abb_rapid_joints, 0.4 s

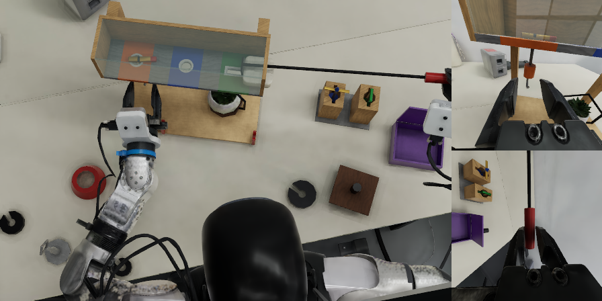R joints 29 -86 -63 9 17 -18 58, 279 -355 271, 85 11 -52, 53 -5 85, 16. L joints -31 46 -29 -11 -49 0 30, 393 127 147, 99 -15 -2, -15 -99 6, 33. Camera -5 42 1085, 27 -4 -96, -16 -99 0
T_ROB_R: MoveAbsJ [28.8,-85.9,-63.3,9.4,16.7,-17.8,58.2], vmax, fine, tool0;
T_ROB_R: g_MoveTo 15.8;
T_ROB_L: MoveAbsJ [-30.7,45.6,-28.9,-10.9,-49.4,0.3,29.5], vmax, fine, tool0;
T_ROB_L: g_MoveTo 33.2;

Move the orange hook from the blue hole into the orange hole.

T_ROB_R: MoveAbsJ [28.7,-86.0,-62.9,9.7,16.7,-18.0,58.3], vmax, fine, tool0;
T_ROB_R: g_MoveTo 0.0;
T_ROB_L: MoveAbsJ [-26.5,47.8,-27.9,-16.2,-49.9,-0.3,32.1], vmax, fine, tool0;
T_ROB_L: g_MoveTo 34.0;
